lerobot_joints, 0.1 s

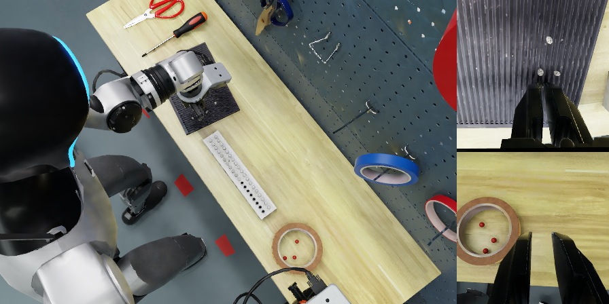R joints -6 -36 -20 9 16 36 33, 264 -324 102, 70 7 -71, 10 -99 -1, 17. L joints -53 1 21 38 35 78 -29, 275 143 19, 8 -8 -99, -1 -100 7, 5. Camera 144 -193 873, 15 23 -96, 85 -53 0
{"right_j1.pos": -6.1, "right_j2.pos": -35.6, "right_j3.pos": -20.0, "right_j4.pos": 9.0, "right_j5.pos": 16.4, "right_j6.pos": 36.2, "right_j7.pos": 32.8, "right_grip.pos": 21, "left_j1.pos": -52.9, "left_j2.pos": 0.6, "left_j3.pos": 20.9, "left_j4.pos": 37.8, "left_j5.pos": 35.3, "left_j6.pos": 77.9, "left_j7.pos": -28.6, "left_grip.pos": 6}

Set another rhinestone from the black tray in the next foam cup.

{"right_j1.pos": -6.1, "right_j2.pos": -35.6, "right_j3.pos": -20.0, "right_j4.pos": 9.0, "right_j5.pos": 16.4, "right_j6.pos": 36.2, "right_j7.pos": 32.8, "right_grip.pos": 20, "left_j1.pos": -49.7, "left_j2.pos": 2.1, "left_j3.pos": 9.0, "left_j4.pos": 25.7, "left_j5.pos": 36.4, "left_j6.pos": 87.5, "left_j7.pos": -39.0, "left_grip.pos": 0}
